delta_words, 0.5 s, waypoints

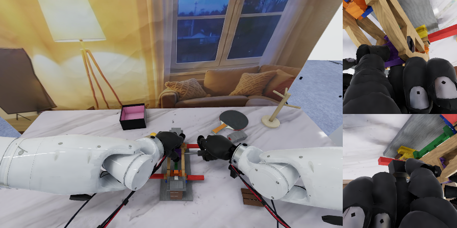R 109 494 302, -50 86 4, -4 3 -100, 13, tips -50 -118 188, -40 -138 195, -50 -116 104, -25 -109 113, -14 -106 107. L 16 482 300, 50 87 1, 2 -2 100, 14, tips -16 125 205, -5 135 201, -23 116 122, -2 109 119, 11 106 112. Camera 619, -1 69 72, 100 2 0

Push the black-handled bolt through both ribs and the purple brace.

R left 7 down 1 near 1 tipnear 4 close 13t500500500i500500500l500500500 L right 1 down 1 tipaway 0 close 14t500500500i500500500l500500500
